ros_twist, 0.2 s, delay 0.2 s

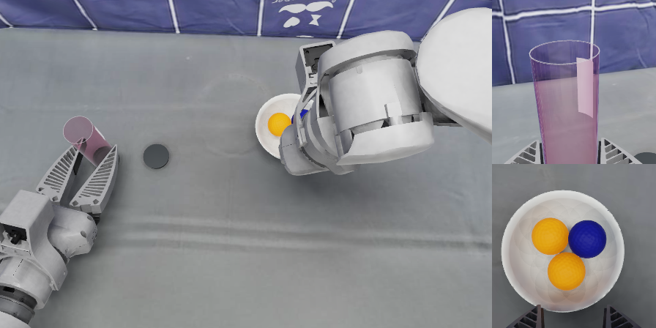R 562 -183 86, 22 0 -97, 16 -99 4, 45. L 584 134 54, 90 -22 -37, -24 -97 -2, 43. Camera 339 -88 710, 32 -1 -95, -2 -100 0

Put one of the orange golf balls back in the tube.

right_twist: {linear: {x: -0.001, y: -0.004, z: -0.002}, angular: {x: 0.00, y: 0.00, z: 0.00}}
right_gripper: {position: 0.045}
left_twist: {linear: {x: -0.001, y: -0.002, z: 0.002}, angular: {x: 0.02, y: 0.00, z: -0.01}}
left_gripper: {position: 0.036}
